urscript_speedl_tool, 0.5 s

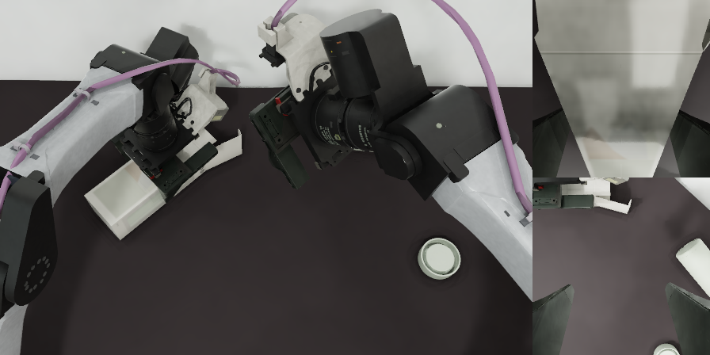R 58 603 336, -49 72 50, 72 0 70, 87. L -153 809 378, 6 100 5, 70 0 -72, 86. Camera 849, 3 91 42, 100 -3 0

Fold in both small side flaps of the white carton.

speedl(in_tool([0.000, 0.000, 0.000, 0.00, 0.00, 0.00]), a=5) # right
rq_move(0) # right
speedl(in_tool([0.000, -0.002, 0.000, 0.01, 0.01, -0.01]), a=5) # left
rq_move(18) # left
